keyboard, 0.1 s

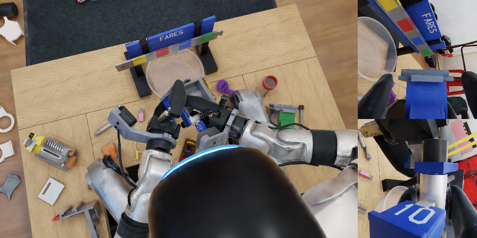R 20 571 162, -85 24 46, 8 -82 56, 30. L -17 561 177, 18 25 95, 40 -90 16, 79. Camera 942, 0 97 22, 100 0 0

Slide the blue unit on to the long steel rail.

R> x30 L> x3
